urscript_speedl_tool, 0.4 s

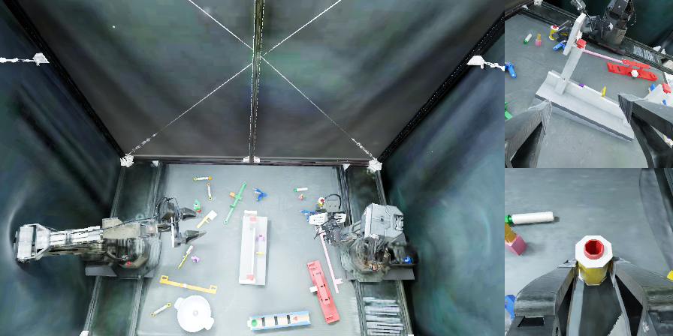R 334 1218 437, -5 48 87, 100 0 5, 26. L -153 1017 284, 96 23 17, 24 -33 -91, 63. Camera 1244, 2 89 45, 100 -2 0

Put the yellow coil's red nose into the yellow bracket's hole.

speedl(in_tool([0.048, -0.004, -0.026, 0.00, 0.00, 0.00]), a=5) # right
rq_move(255) # right
speedl(in_tool([0.000, 0.000, 0.000, 0.00, 0.00, 0.00]), a=5) # left
rq_move(2) # left
